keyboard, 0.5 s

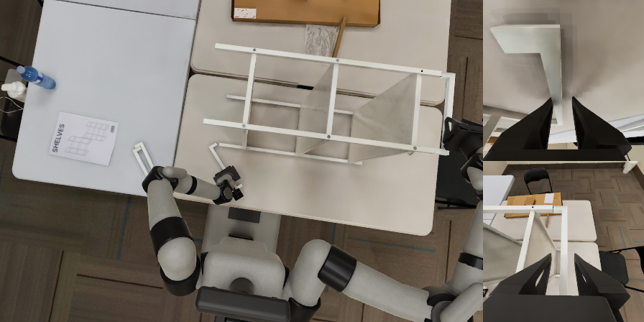R 585 767 173, 9 66 75, 99 1 -13, 40. L -82 1293 55, -18 94 27, -85 -1 -53, 31. Camera 1309, 0 100 9, 100 0 0

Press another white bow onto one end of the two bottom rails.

L> a5 r1 s3
